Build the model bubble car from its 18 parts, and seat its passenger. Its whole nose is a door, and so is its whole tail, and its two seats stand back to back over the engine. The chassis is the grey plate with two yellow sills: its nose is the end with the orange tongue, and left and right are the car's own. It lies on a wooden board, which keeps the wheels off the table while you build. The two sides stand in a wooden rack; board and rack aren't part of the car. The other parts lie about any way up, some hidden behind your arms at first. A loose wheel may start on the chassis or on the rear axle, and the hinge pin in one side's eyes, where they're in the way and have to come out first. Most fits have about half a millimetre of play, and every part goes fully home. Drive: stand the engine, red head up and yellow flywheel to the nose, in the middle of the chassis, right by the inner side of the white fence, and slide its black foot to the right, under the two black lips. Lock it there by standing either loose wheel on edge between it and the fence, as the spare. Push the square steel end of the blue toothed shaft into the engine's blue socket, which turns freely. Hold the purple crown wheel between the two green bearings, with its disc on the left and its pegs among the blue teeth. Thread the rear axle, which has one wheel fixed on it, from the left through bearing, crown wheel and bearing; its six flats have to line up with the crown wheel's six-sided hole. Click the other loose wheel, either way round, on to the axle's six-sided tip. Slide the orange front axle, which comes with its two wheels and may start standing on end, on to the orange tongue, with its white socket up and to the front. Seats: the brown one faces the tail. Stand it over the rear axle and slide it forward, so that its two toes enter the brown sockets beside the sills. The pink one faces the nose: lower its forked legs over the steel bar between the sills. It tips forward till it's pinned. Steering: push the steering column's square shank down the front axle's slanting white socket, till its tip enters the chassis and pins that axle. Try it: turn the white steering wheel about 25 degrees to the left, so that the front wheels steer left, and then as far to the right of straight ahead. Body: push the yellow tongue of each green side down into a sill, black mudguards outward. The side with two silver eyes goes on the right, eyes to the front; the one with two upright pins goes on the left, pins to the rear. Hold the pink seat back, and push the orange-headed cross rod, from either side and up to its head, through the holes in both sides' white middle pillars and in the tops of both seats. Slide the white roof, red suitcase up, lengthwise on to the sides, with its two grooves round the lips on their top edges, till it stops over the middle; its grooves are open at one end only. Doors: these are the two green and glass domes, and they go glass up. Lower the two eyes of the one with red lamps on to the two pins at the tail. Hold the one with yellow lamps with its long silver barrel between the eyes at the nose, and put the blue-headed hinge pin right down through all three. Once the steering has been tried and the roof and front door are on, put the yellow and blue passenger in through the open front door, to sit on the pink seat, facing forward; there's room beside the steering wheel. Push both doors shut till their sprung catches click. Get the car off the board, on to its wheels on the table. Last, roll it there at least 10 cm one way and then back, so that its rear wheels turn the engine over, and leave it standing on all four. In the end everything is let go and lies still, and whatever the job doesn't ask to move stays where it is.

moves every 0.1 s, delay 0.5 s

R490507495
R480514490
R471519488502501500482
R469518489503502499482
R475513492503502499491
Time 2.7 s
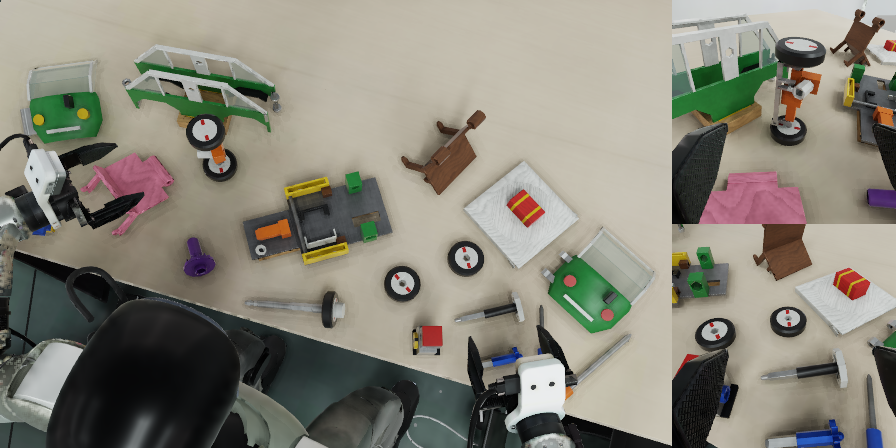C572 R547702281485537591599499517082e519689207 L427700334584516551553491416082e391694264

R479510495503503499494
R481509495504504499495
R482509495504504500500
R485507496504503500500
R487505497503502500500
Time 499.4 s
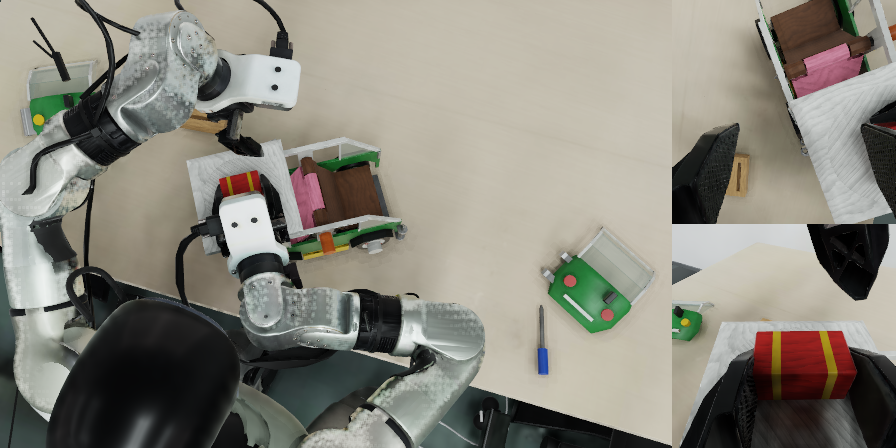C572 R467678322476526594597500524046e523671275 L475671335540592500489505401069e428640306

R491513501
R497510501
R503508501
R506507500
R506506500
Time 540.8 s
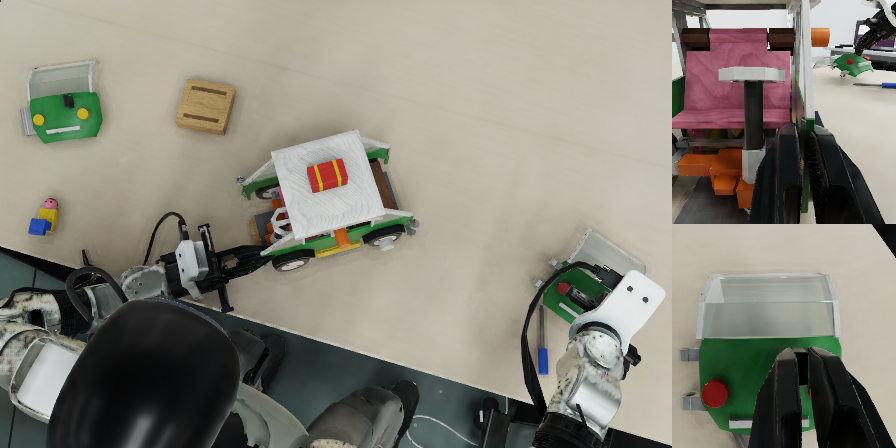C572 R585711294544567559581498441008e540666231 L474711308596489527527500404006e396694279

R471492503502478500493
R471494503501478501493
R472496502501478501493
R473503501501478501493
R475509499500478500493
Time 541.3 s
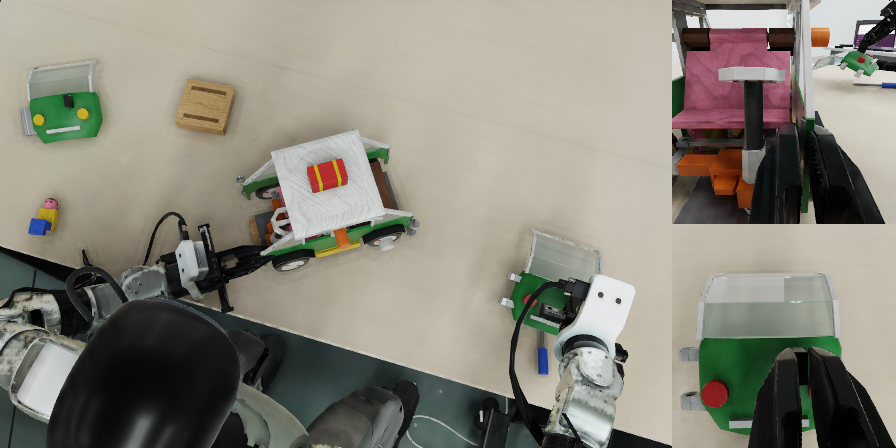C572 R572708293522568570595501470008e539659227 L474711308596489527527500404006e396694279

R481516498500482500493
R488520496499487500493
R495515496499493500493
R499513497499497499493
R501513497
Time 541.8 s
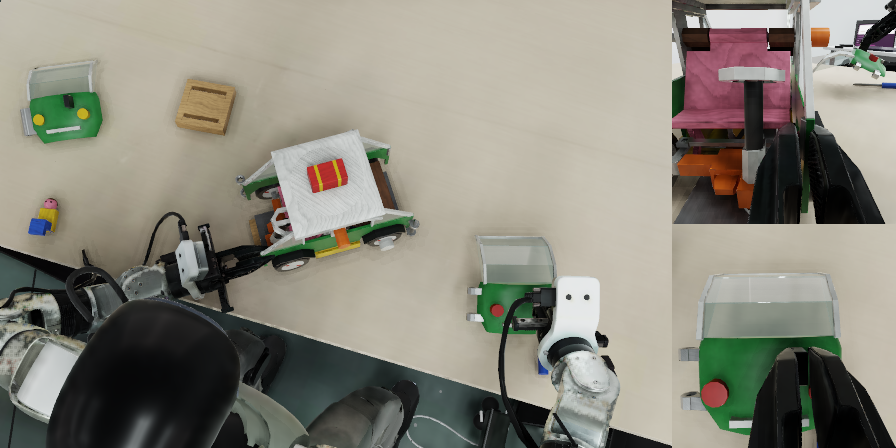C572 R560706294496566575600503503008e538656226 L474711308596489527527500404006e396694279

R500513498
R501512498
R501510499
R501510499
R501511498
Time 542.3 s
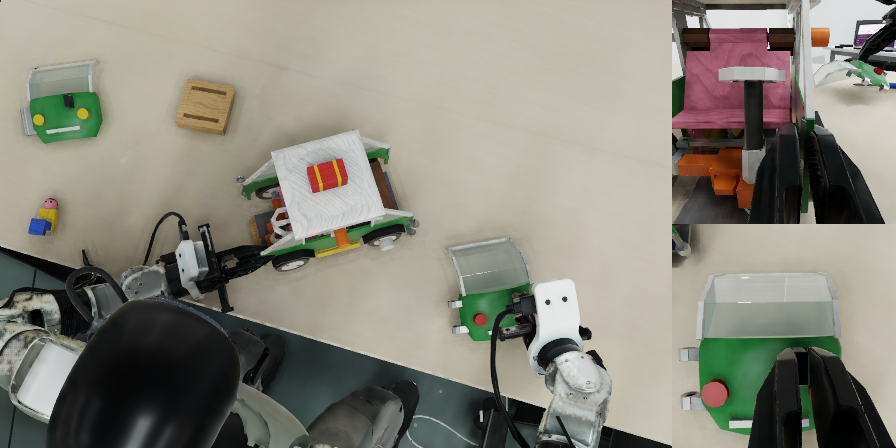C572 R555712294484566573598503519008e539661226 L474711308596489527527500404006e396694279

R500511498
R500508499
R500505499
R500505498
R500505498
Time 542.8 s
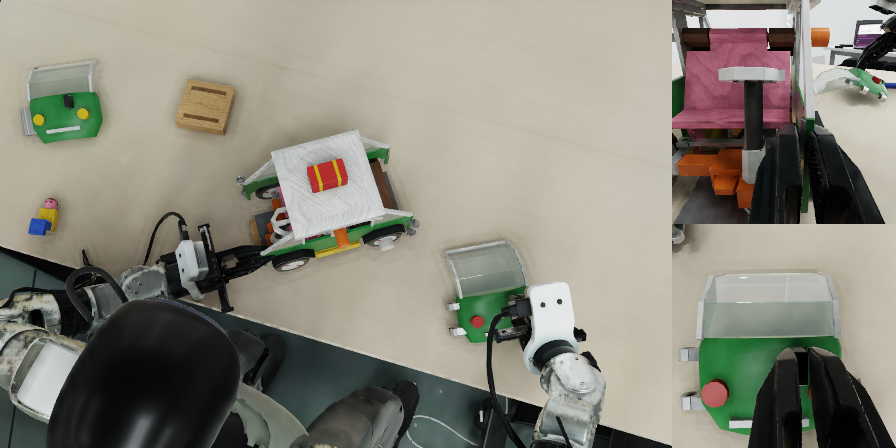C572 R555715294484566573598503519008e539664226 L474711308596489527527500404006e396694279

R500505497
R500505497
R499505497
R499504497
R499504498
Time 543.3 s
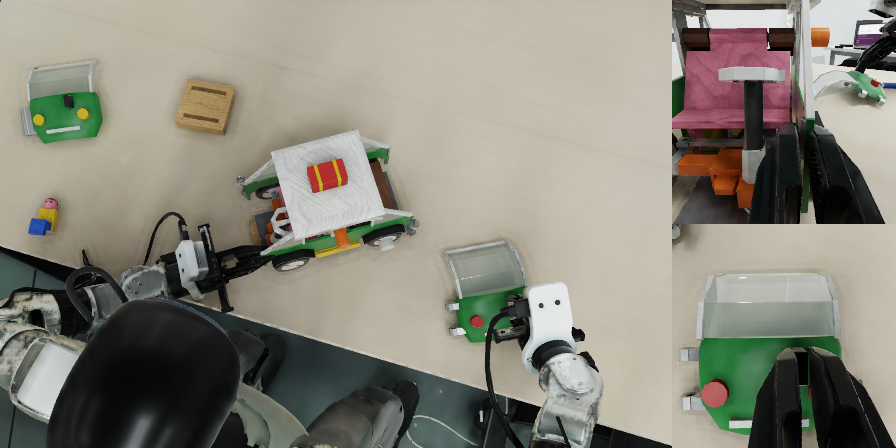C572 R555717295484566574598502519008e539665226 L474711308596489527527500404006e396694279

R499504498
R500504498
R500503498
R500503498
R500503497
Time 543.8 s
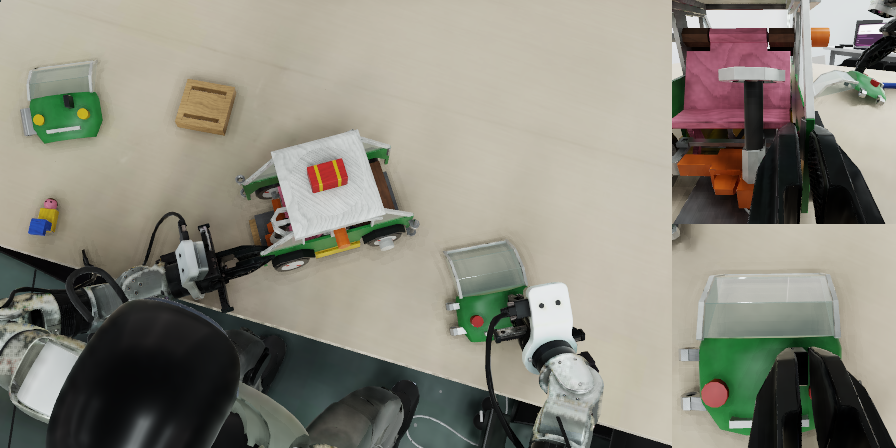C572 R555717295484565574598502520008e539666226 L474711308596489527527500404006e396694279

R500502498
R500502498
R500502498
R500502498
R500502498
R500502499
hold
R500502498
R500502498
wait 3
R500501499499500501514
R500501499499500501514
R500498501501500500510
R499495504
R499495504
R499495504
R499495504
R500496503494499498500
R501496502487499496500
R502499498481500495500
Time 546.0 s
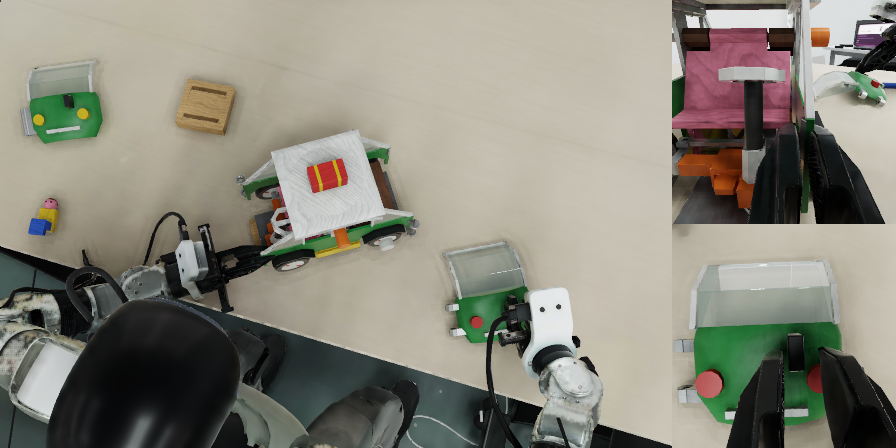C572 R556719293485567572598503518020e539666226 L474711308596489527527500404006e396694279

R503504493478501495500
R504505492478501495500
R504505491477501495500
R503506491477501495500
R505505491477502494500
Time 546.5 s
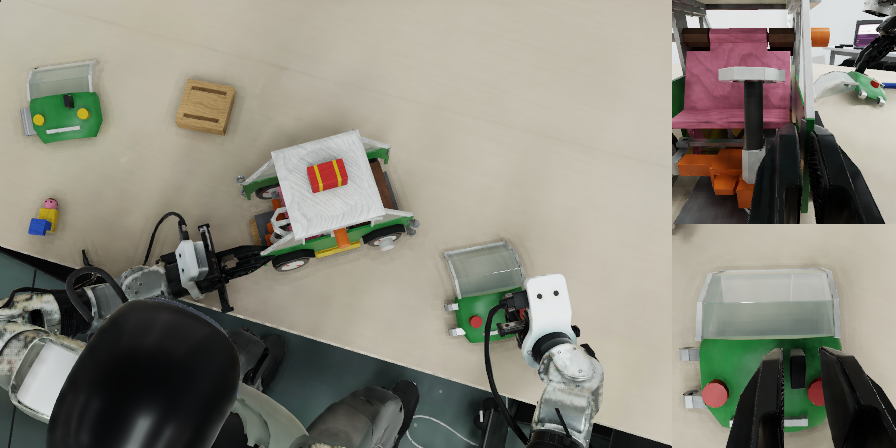C572 R555717295485575565598503520020e539665230 L474711308596489527527500404006e396694279

R507505490477502494500
R507503490477502493500
R508503490477502493500
R508503491478502493500
R508502492485502495500
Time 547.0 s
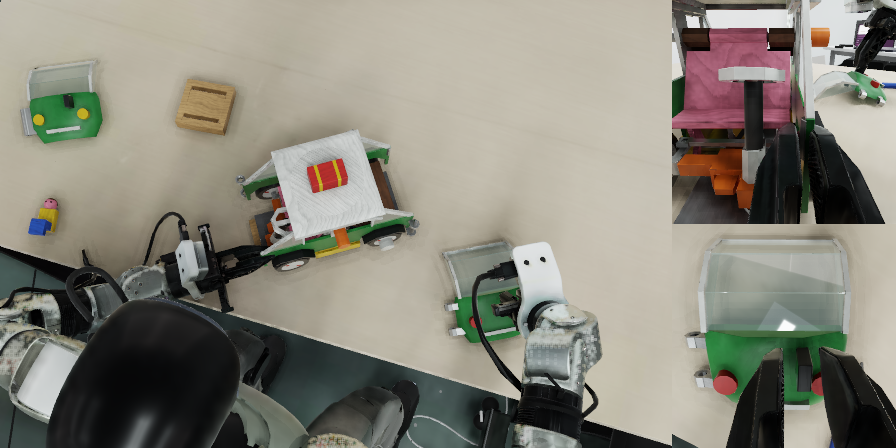C572 R554717295489590541598503521020e540664238 L474711308596489527527500404006e396694279

R508501493492501496500
R506500496498501497500
R503498501
R502497502
R502497503
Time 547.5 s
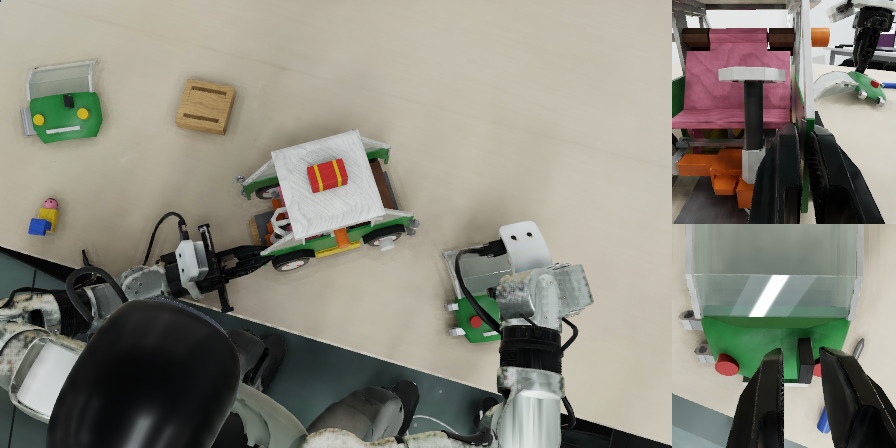C572 R554717293495599512598502521020e539663251 L474711308596489527527500404006e396694279

R502497503
R502498502
R501499501
hold
hold
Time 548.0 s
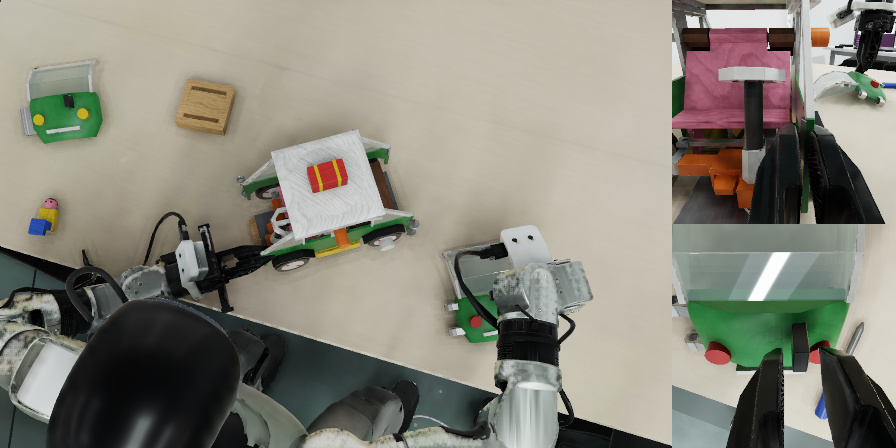C572 R555718291497600507598501520020e539663252 L474711308596489527527500404006e396694279

hold
R500502501501500500500
R499505502503500500500
R498505501
R496503501502499502480
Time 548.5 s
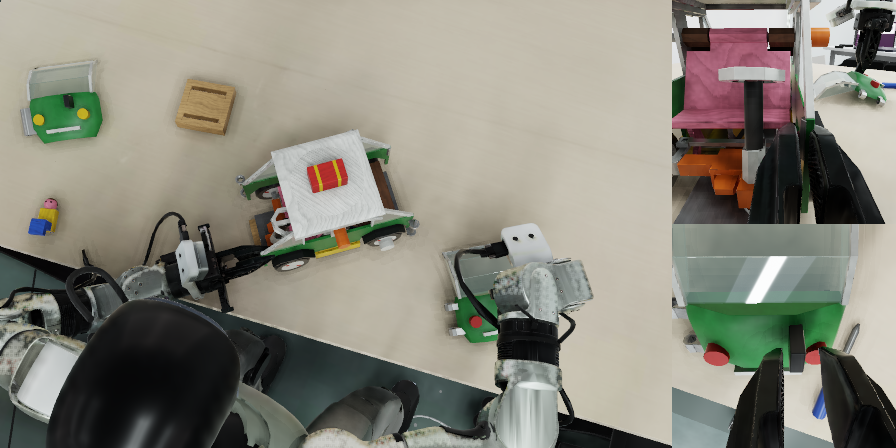C572 R556718292498600508598500520020e539663252 L474711308596489527527500404006e396694279

R497501501501499502480
R498502500500500501492
R498502500500500501493
R498502500500500501493
R498502500
R499502500
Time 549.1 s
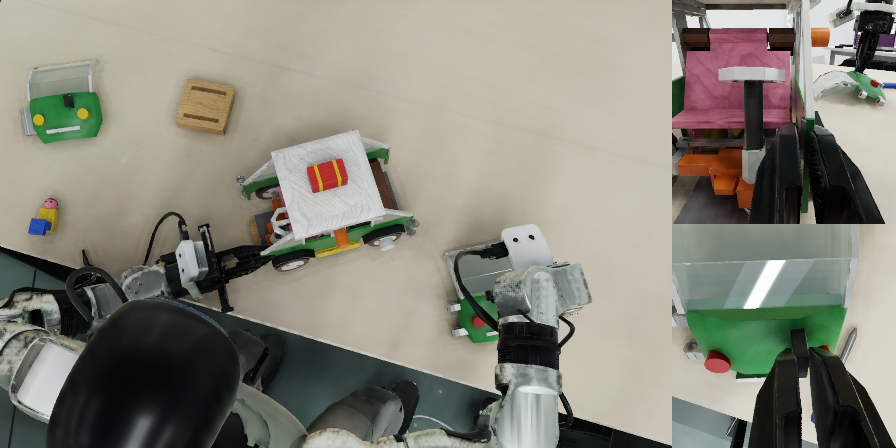C572 R556718292499599510598499519008e539664252 L474711308596489527527500404006e396694279

R499502499
R499501500
R498501500
hold
R498501500
hold
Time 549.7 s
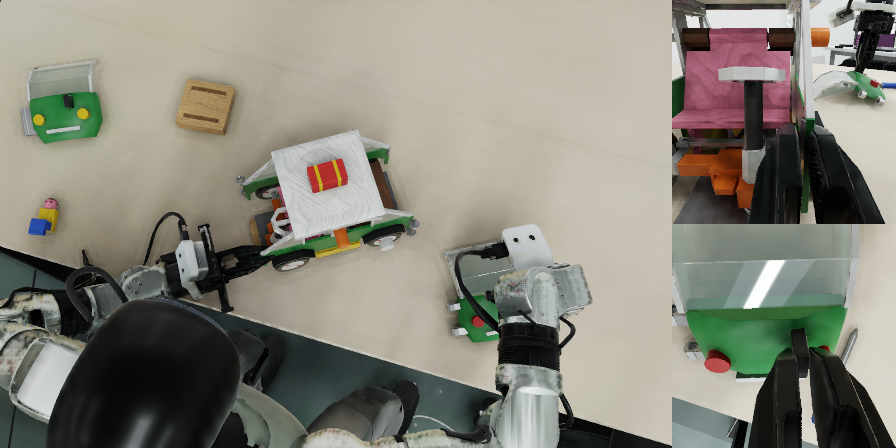C572 R556718293499599511598499519008e539663251 L474711308596489527527500404006e396694279

R499492499
R499484500
R500476500
R505473499
R506482498
R505490498
R504495499
R505494500
R505494501
R505495501
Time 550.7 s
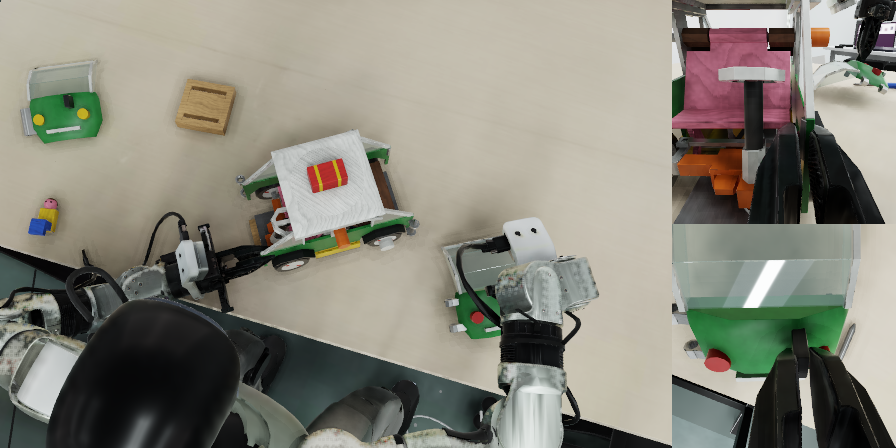C572 R554712293496599510598502520008e539660252 L474711308596489527527500404006e396694279

R504496500
R502498500
R501498501
hold
hold
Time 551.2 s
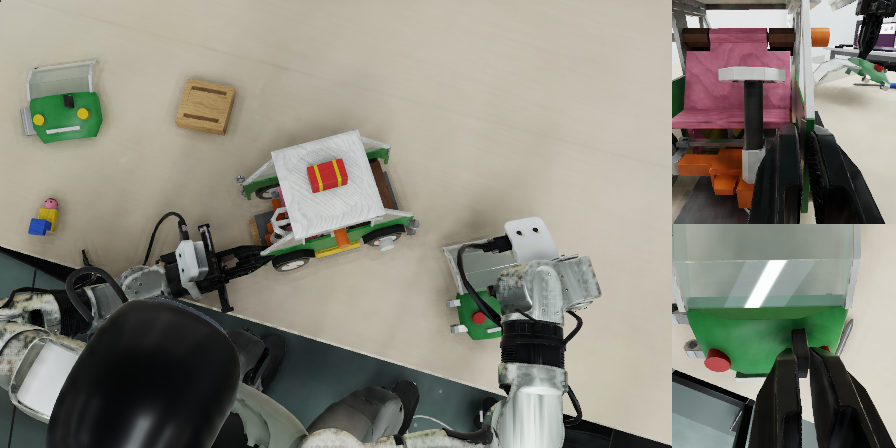C572 R555711292497599510598501520008e539659251 L474711308596489527527500404006e396694279

hold
hold
L500500500500500500514
L500500500500500500509
L499500500500500500505
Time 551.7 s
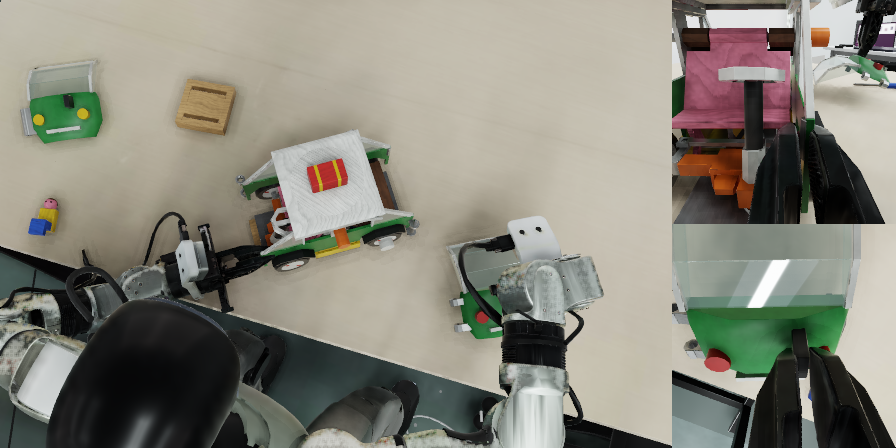C572 R556710293498599510598500520008e539659251 L474711308596489527527500404006e396694279

hold
hold
hold
hold
hold
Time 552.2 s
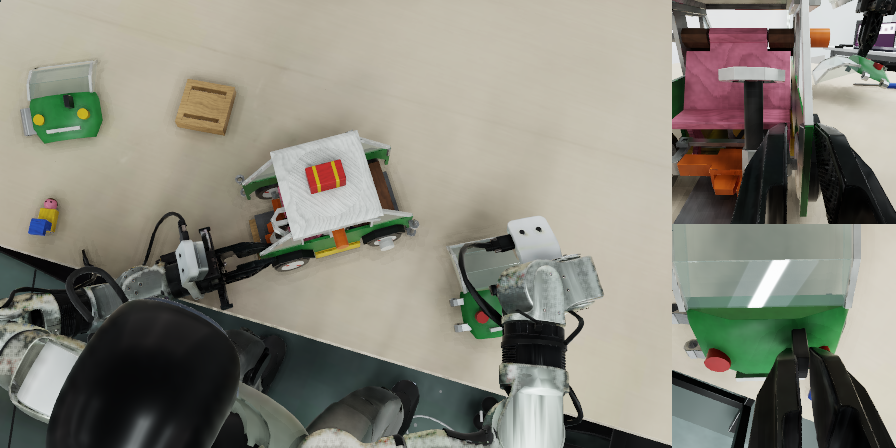C572 R556710293498599510598500520008e539659251 L474711308596489527527500404015e396694279

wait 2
L493500498
L488501497
L486501497
L492500499
L493500499
L492501499
L491501499
L491501499
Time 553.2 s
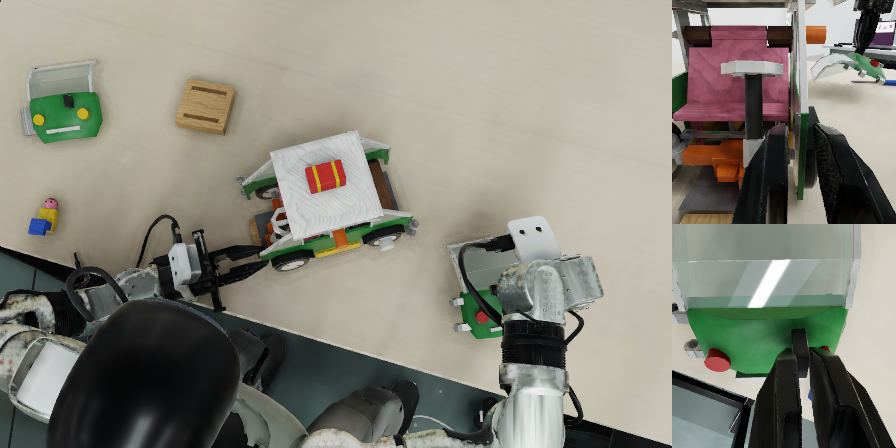C572 R556710293498599510598500520008e539659251 L472711307596490527527500404015e394693279

L492501499
L492501499
L495501500
L497501501
hold
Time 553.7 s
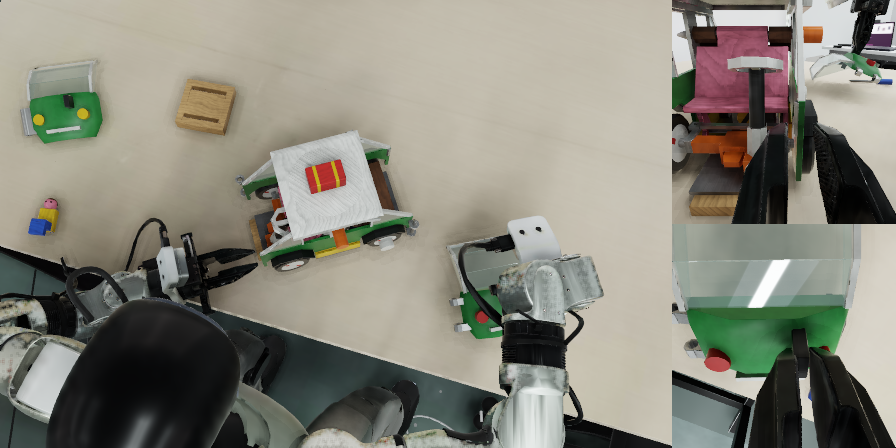C572 R556710293498599510598500520008e539659251 L468711306596489527527500404015e393691277

hold
hold
hold
L502493506505500507500
L504485511510501513500
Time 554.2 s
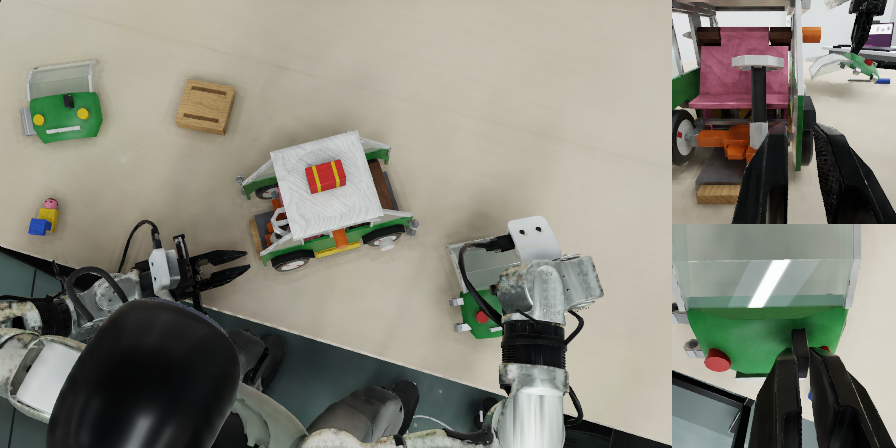C572 R556710293498599510598500520008e539659251 L466711305596489527527500404014e392690277

L508476513514502516505
L509473514515502516505
L509470516515502516514
L509469517515502516512
L509469519514501516518
L508469520513501516513
L508470520513501516515
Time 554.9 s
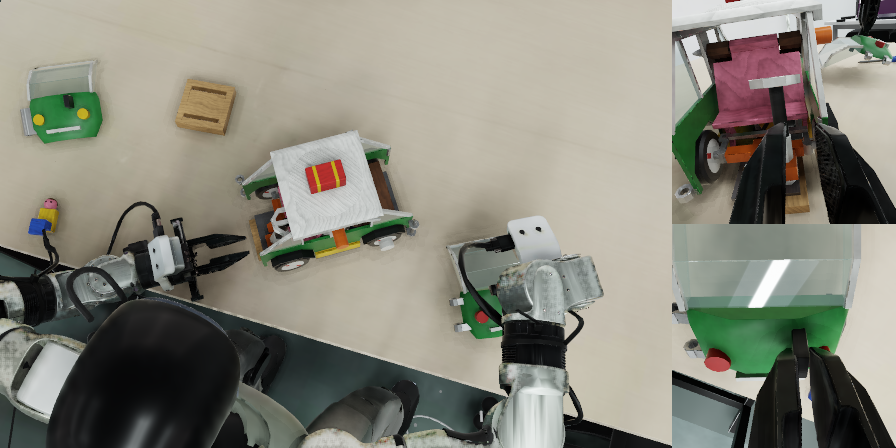C572 R556710293498599510598500520008e539659251 L466706310597501525525516404017e389681281

L507470520513501517510
L506471520514501517509
L505471522514501518500
L504472522514500518500
L503473523514499518500
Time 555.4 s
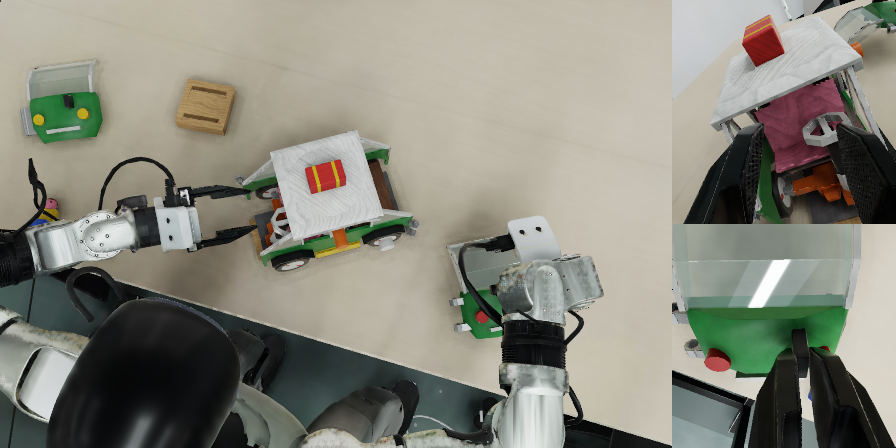C572 R556710293498599510598500520008e539659251 L470692318595520524513544411043e389666287

L500477524515498518500
L499478525515498518500
L497488519510497512500
L496496513504496505500
L496499508501497501500
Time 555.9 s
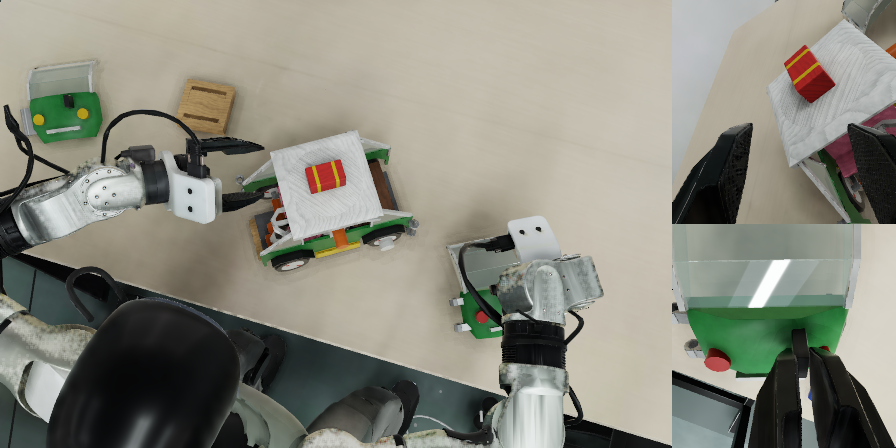C572 R556710293498599510598500520008e539659251 L474678325589538525494564423054e392660292

L498496506
L499495506
L499495505
L499495504
L500496502
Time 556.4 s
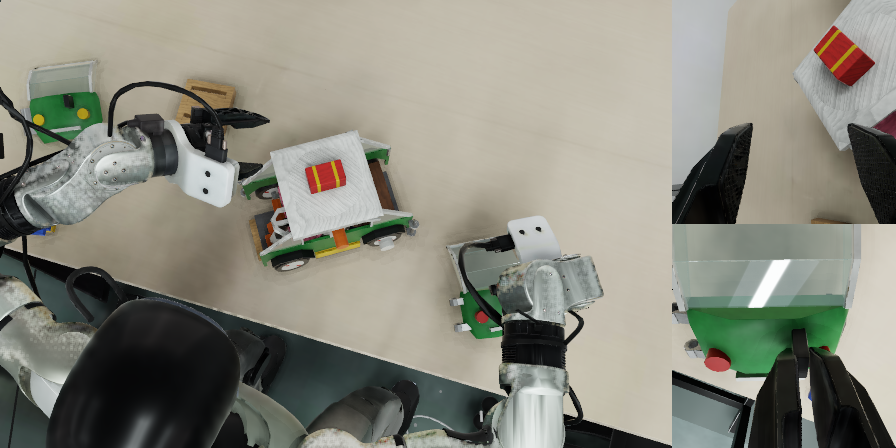C572 R556710293498599510598500520008e539659251 L475673330581550531481572433054e397659298

L500496501
L500498500
hold
hold
hold
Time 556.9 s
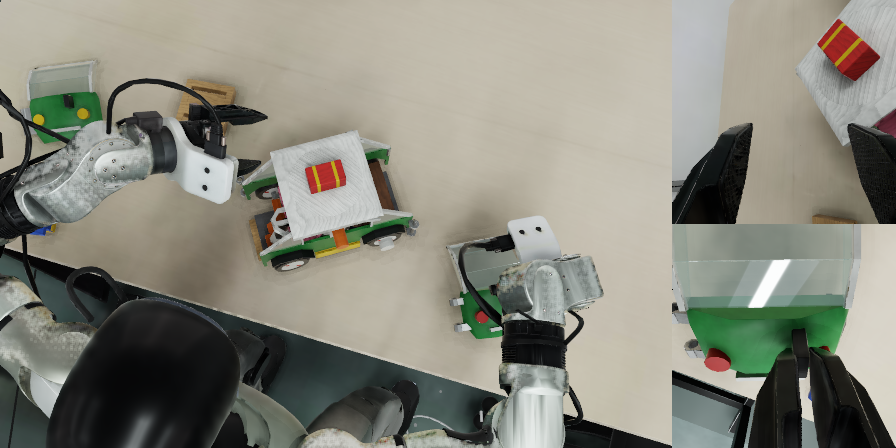C572 R556710293498599510598500520008e539659251 L474672331581550532482572433054e397659297

L502502495502500496500
L505503490503500491500
L507504484503501489500
L508501483503502490500
L507500486503502492500
L505499490502501495500
L504500492501501495500
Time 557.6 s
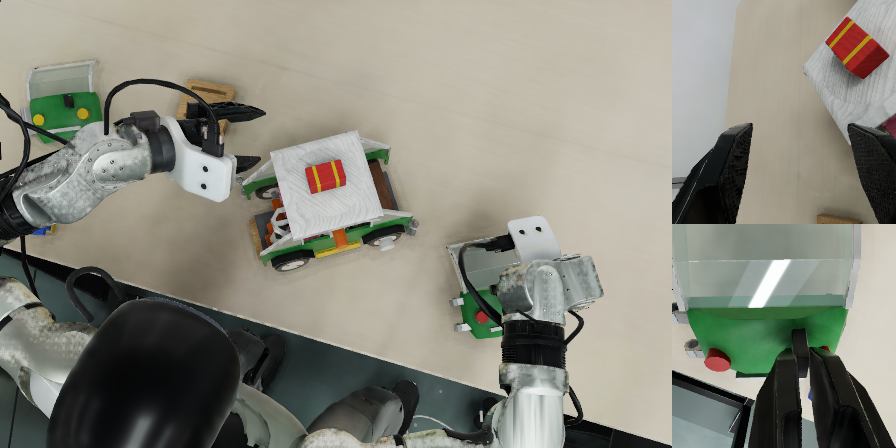C572 R556710293498599510598500520008e539659251 L474672332581547534485574435054e396659297

L503502492501501494500
L503504491501501494500
L504502489502501494500
L504500492502501495500
L502501495
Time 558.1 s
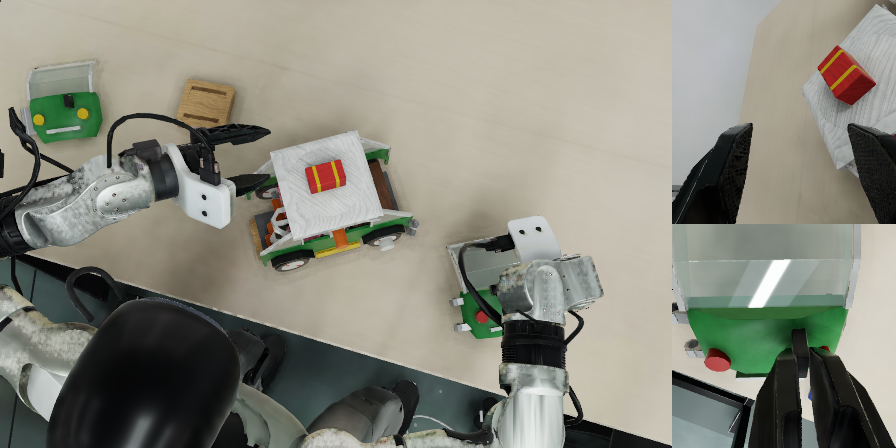C572 R556710293498599510598500520008e539659251 L476673327587535536494578438054e394660294

L501501497
L501502497
L500502498
L500502498
L500502499
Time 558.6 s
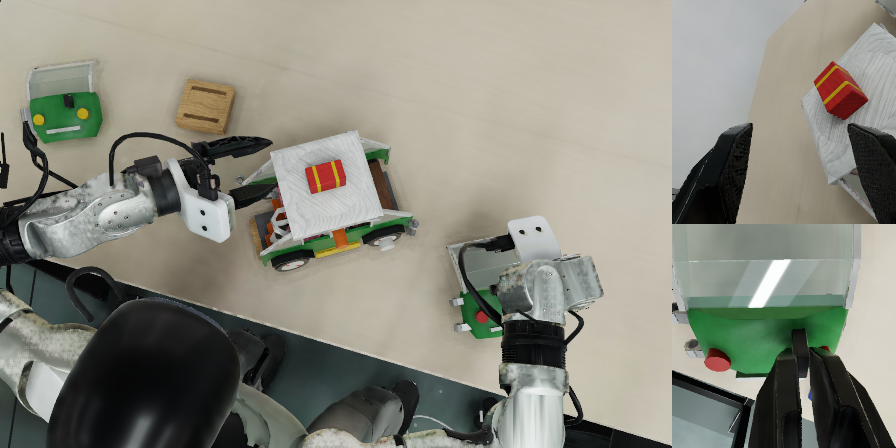C572 R556710293498599510598500520008e539659251 L477674324589527536500580440054e393661293

hold
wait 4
L512501496
L523501493
L531505491
L532512493499497503500
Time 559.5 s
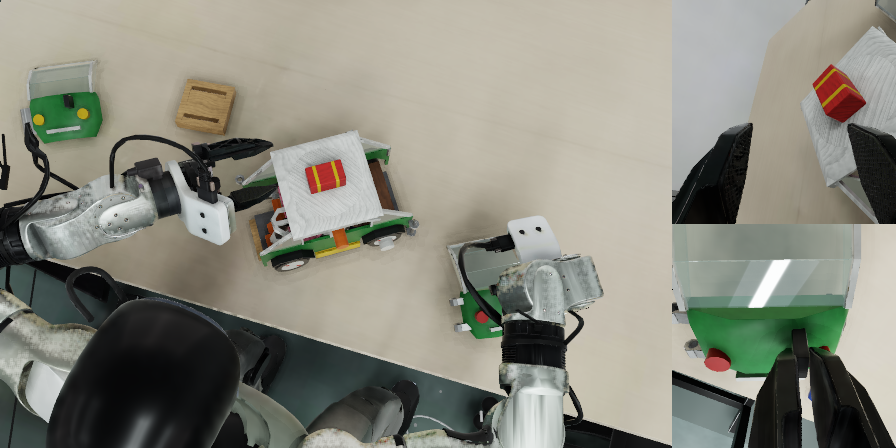C572 R556710293498599510598500520008e539659251 L477674323590527536500580440054e394662293

L522512496499497503500
L521514497500497505500
L526514496501498505500
L527511494501500505500
L525515499502502507500
L529516496503507507500
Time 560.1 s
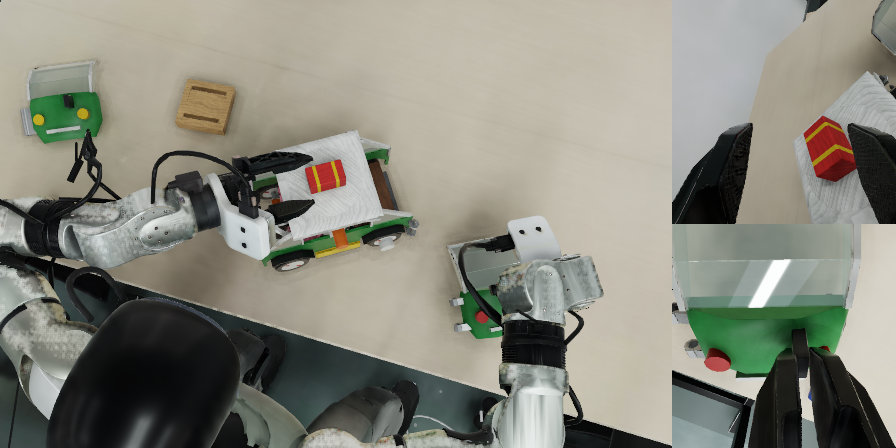C572 R556710293498599510598500520008e539659251 L490674319591525533500579439054e404668303

L525513495503508505500
L523513495506510502500
L525512493509512499500
L525512491512510505500
L520511493514505511500
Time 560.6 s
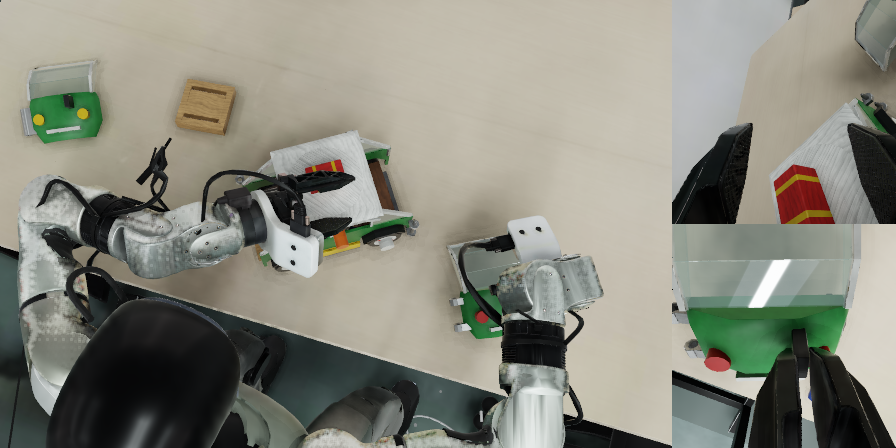C572 R556710293498599510598500520008e539659251 L502680315590532531493579439054e419670309

L513510497514499516500
L507511501512494519500
L504509503511492520500
L502509504510491520500
L500509505510491520500
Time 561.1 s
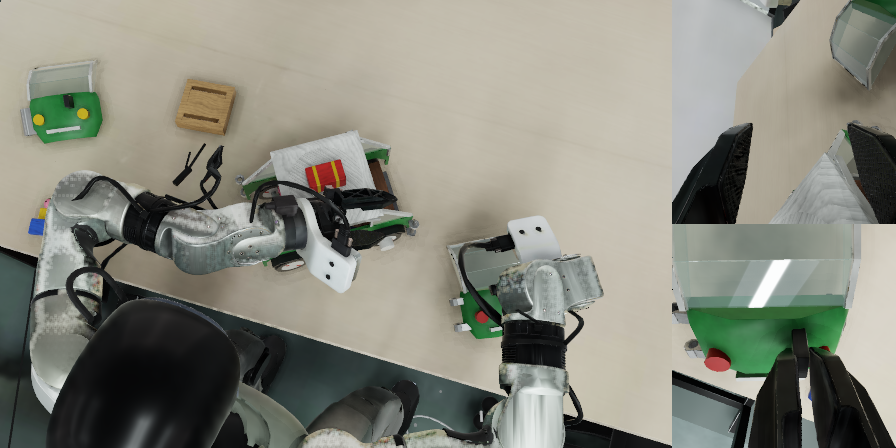C572 R556710293498599510598500520008e539659251 L513687311591535520479584449054e428670310

L500509505510490520500
L499508505510490519500
L499508505510490519500
L498508506511490518500
L499509505512491518500
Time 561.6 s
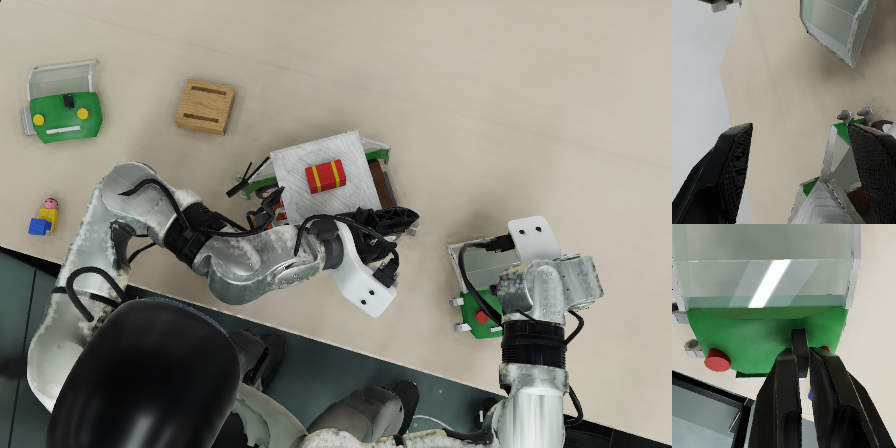C572 R556710293498599510598500520008e539659251 L517691309578554532458583463054e444661309

L498513505516492514500
L497515505519494511500
L491522505515495505500
L488524504510497500500
L489519504506498498500
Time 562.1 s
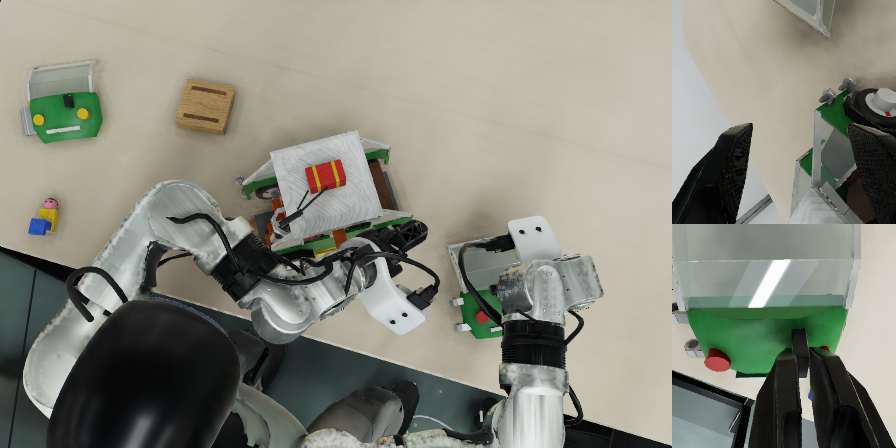C572 R556710293498599511598500520008e539659251 L518695308556567548438573470054e458654301

L493509501505501498500
L493507501503500499500
L490512500
L489513500
L492509500
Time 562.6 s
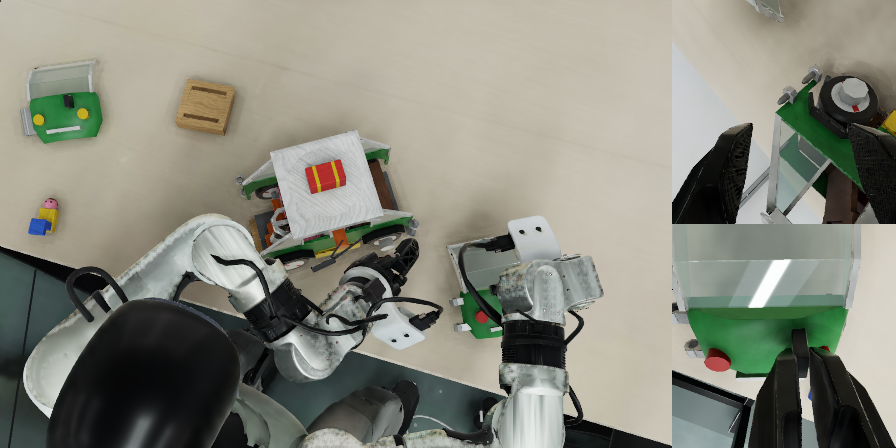C572 R556710293498599511598500520008e539659251 L515706307544564562431569478054e466659294

L493508501
L495507502
L495507501
L496506502
L496506501
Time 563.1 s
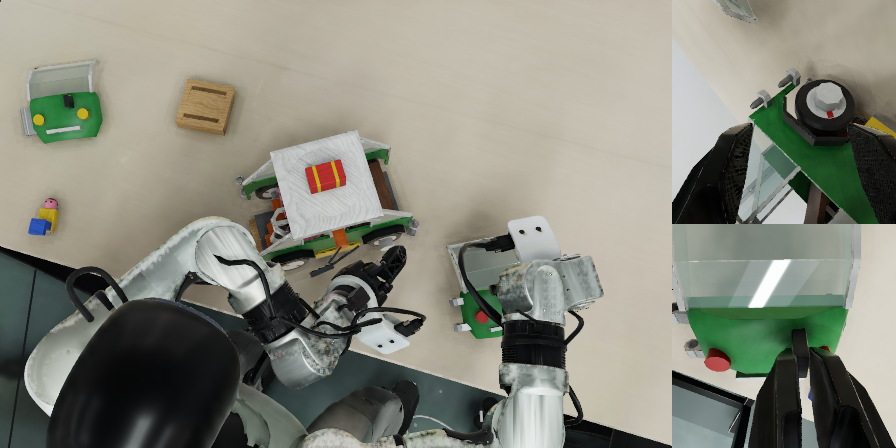C572 R556710293498599511598500520008e539659251 L512711307546562563432571480054e466663294

L496506501
L497504501
L498502501
Le502494498
Le502494498
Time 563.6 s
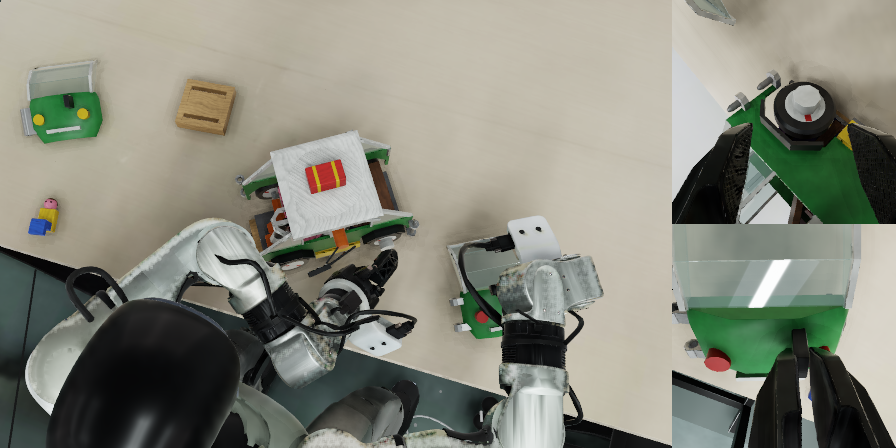C572 R556710293498599511598500520008e539659251 L509715306545563563432571479054e465665295

hold
hold
L500499502
L501498502
L501498501
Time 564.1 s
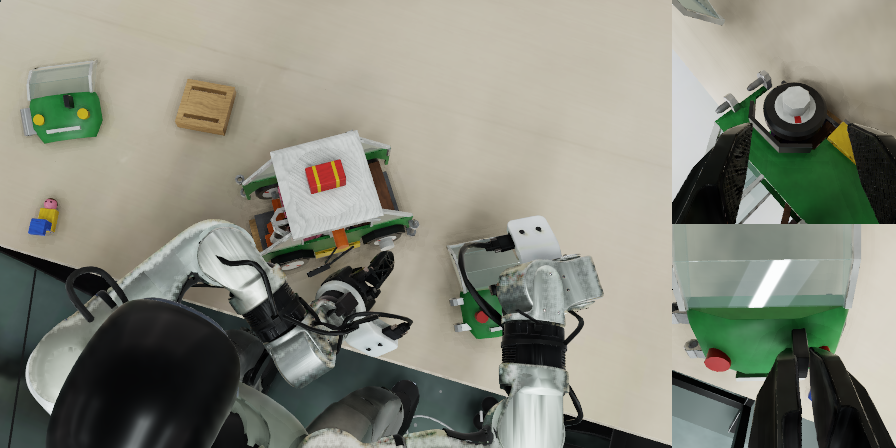C572 R556710293498599511598500520008e539659251 L509716306545562564432571479054e465666295

hold
hold
hold
hold
hold
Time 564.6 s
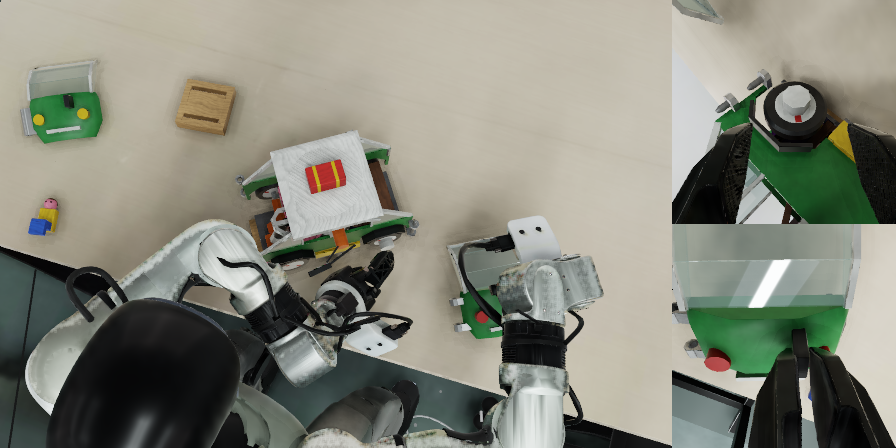C572 R556710293498599511598500520008e539659251 L509716307545562564432571480054e466665294

L502502504501501500482
L504504508501502500482
L507507512500501500484
L508508514500501499493
L506507513
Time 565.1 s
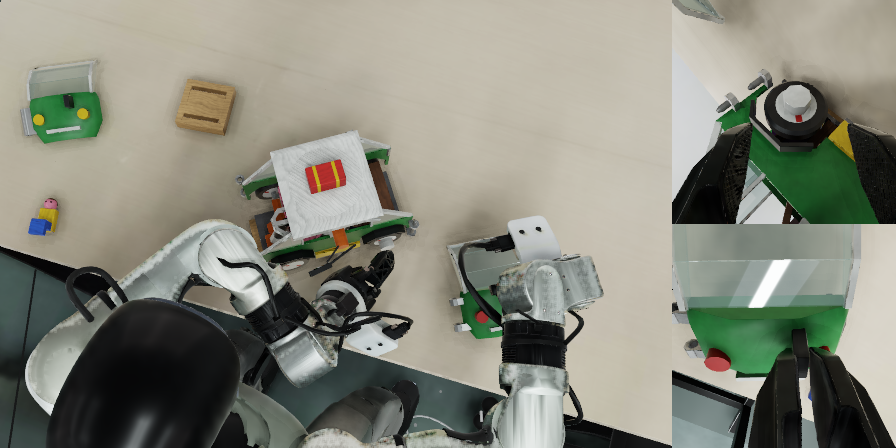C572 R556710293498599511598500520008e539659251 L509716307545562564432570480054e466665294

L506507510e503495496
L505506509e504496495
L503506509
L502507508
L502506507
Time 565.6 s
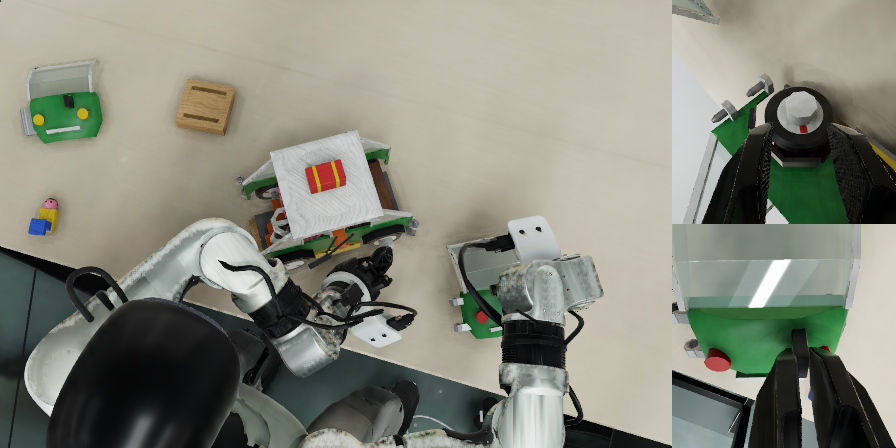C572 R555710293498599511598500520008e539659251 L511719310546562564432571481031e466663294

L504505507
L503504506
L502502505501500500469
L500501503501499500469
L500500502501500500480
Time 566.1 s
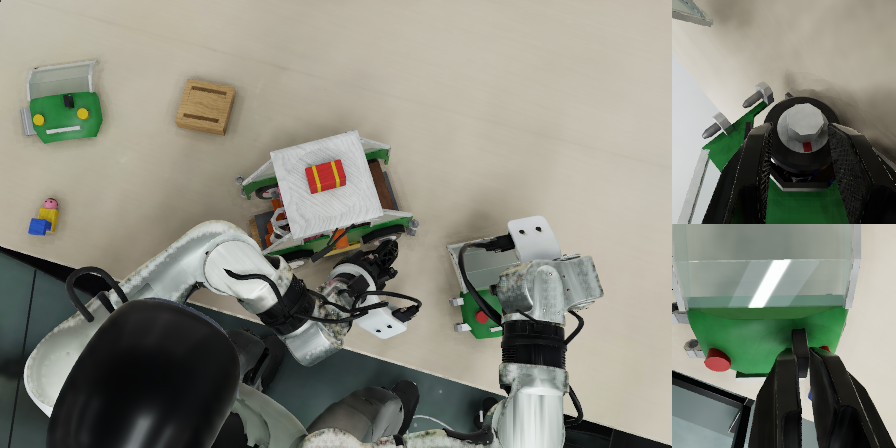C572 R555710293498599511598500520008e539659251 L513721313547562564432571481031e467662293

L500500502500500500481
L500500502500500500481
L500500502
L500500502
L500500502
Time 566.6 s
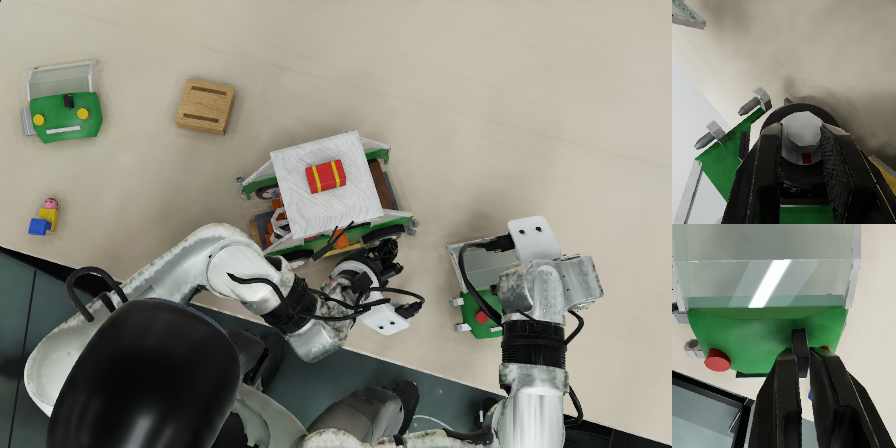C572 R555710293498599511598500520008e539659251 L514723314546562564432571481020e467663292

L500499502
hold
hold
R499500503507500502493
R497500506515500503493
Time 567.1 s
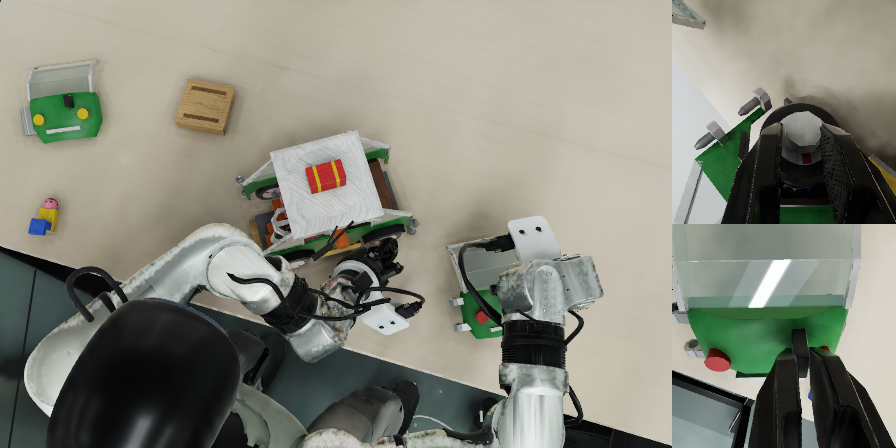C572 R555710293498599511598500520008e539659251 L514723314546562564432571481020e467663292

R494499510521500505493
R491494516524500505493
R490492520526499504493
R490491520526499504493
R490489521527499504493
R491488522527499504493
R492487521527500504493
